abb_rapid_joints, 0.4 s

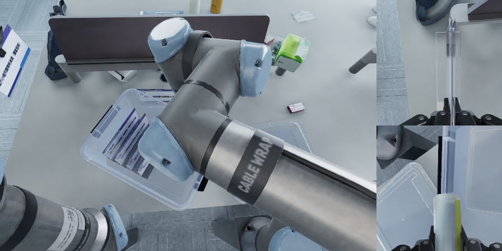R joints -37 -83 -108 -101 87 -98, 315 -129 246, -17 -33 -93, 44 82 -37, 29. L joints -61 -101 -79 -90 90 32, 568 465 323, -1 0 -100, -6 -100 0, 7. Camera 107 -30 757, 41 -7 -91, -7 -100 4
T_ROB_R: MoveAbsJ [-37.0,-83.1,-107.6,-100.9,86.7,-98.2], vmax, fine, tool0;
T_ROB_R: g_MoveTo 28.9;
T_ROB_L: MoveAbsJ [-61.3,-101.4,-79.5,-89.6,90.0,31.9], vmax, fine, tool0;
T_ROB_L: g_MoveTo 7.2;

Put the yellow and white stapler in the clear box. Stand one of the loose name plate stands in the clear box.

T_ROB_R: MoveAbsJ [-34.9,-87.3,-106.6,-100.3,88.6,-93.6], vmax, fine, tool0;
T_ROB_R: g_MoveTo 0.0;
T_ROB_L: MoveAbsJ [-66.1,-93.3,-88.6,-88.3,90.2,55.2], vmax, fine, tool0;
T_ROB_L: g_MoveTo 0.0;
